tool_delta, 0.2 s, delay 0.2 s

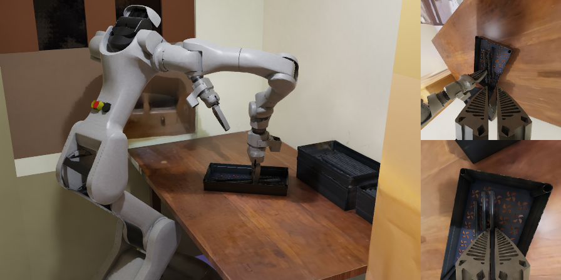R 188 861 1858, -3 98 17, 13 17 -98, 10. L 70 673 2009, 51 77 -38, -9 49 87, 22. Base. Camera 888, 0 34 94, 100 0 0

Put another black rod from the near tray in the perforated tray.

R501502505500500500513 L500500500500500500501 B500500500
